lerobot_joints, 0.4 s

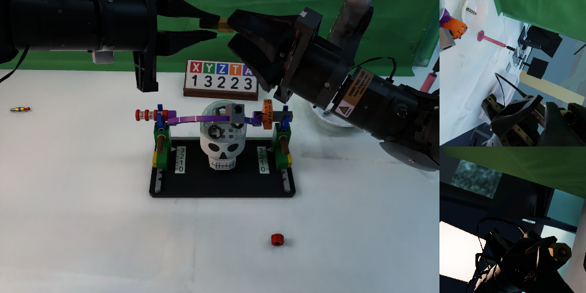R joints 22 100 -59 -43 -59 107, 399 2 306, 51 84 18, 33 0 -94, 34. L joints -12 94 -75 -83 48 -15, 408 48 312, 47 -84 -27, 42 -5 90, 11. Camera 17 30 537, 67 -1 -75, 1 -100 3
{"right_j1.pos": 21.9, "right_j2.pos": 99.9, "right_j3.pos": -58.8, "right_j4.pos": -43.0, "right_j5.pos": -59.4, "right_j6.pos": 107.0, "right_grip.pos": 34, "left_j1.pos": -12.5, "left_j2.pos": 94.0, "left_j3.pos": -75.5, "left_j4.pos": -82.7, "left_j5.pos": 47.5, "left_j6.pos": -14.5, "left_grip.pos": 11}

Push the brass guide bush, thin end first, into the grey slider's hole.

{"right_j1.pos": 23.3, "right_j2.pos": 101.0, "right_j3.pos": -61.8, "right_j4.pos": -42.3, "right_j5.pos": -57.4, "right_j6.pos": 107.2, "right_grip.pos": 35, "left_j1.pos": -12.5, "left_j2.pos": 94.0, "left_j3.pos": -75.5, "left_j4.pos": -82.7, "left_j5.pos": 47.5, "left_j6.pos": -14.5, "left_grip.pos": 0}
